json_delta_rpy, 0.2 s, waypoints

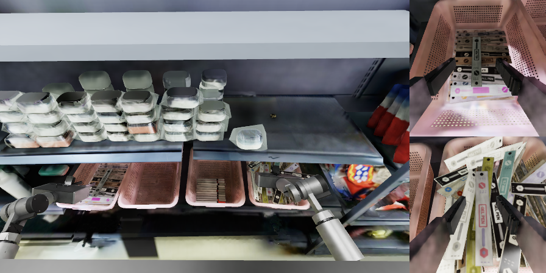R 652 -286 125, 70 -8 -71, -11 -99 1, 41. L 603 528 123, 72 -6 -69, -9 -100 -1, 54. Base. Camera 141 0 871, 71 1 -70, 1 -100 0

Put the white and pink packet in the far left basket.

{"right": {"position": {"x": 0.6, "y": -2.3, "z": -0.7}, "grip": 0.45}, "left": {"position": {"x": 0.0, "y": 0.0, "z": 0.1}, "rotation": {"roll": 0.0, "pitch": -0.2, "yaw": 0.0}, "grip": 0.58}}
